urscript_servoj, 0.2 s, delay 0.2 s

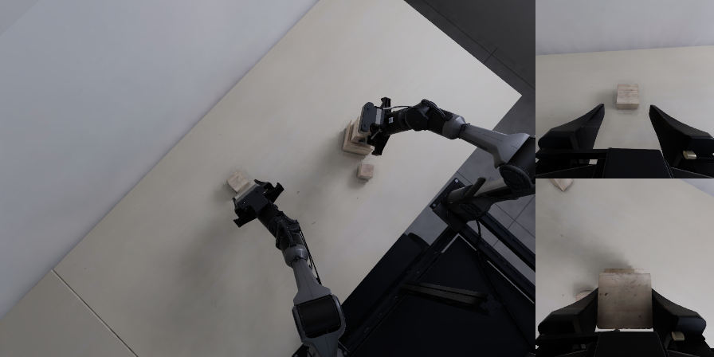R joints 2 93 -50 23 33 -47, 344 -242 114, 36 23 -91, 53 -85 0, 60. L joints -29 117 -62 -71 -19 54, 464 122 83, 76 -7 -65, -9 -100 0, 75. Camera 297 211 1321, 12 -13 -98, -71 -70 0
servoj([0.0383, 1.6272, -0.8799, 0.3944, 0.5802, -0.8152]) # right
rq_move(101) # right
servoj([-0.5064, 2.0407, -1.0797, -1.2336, -0.3330, 0.9395]) # left
rq_move(63) # left

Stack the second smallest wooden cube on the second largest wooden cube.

servoj([0.0018, 1.5493, -0.8643, 0.3689, 0.6547, -0.8169]) # right
rq_move(40) # right
servoj([-0.4850, 2.2360, -1.2399, -1.1312, -0.3535, 0.8217]) # left
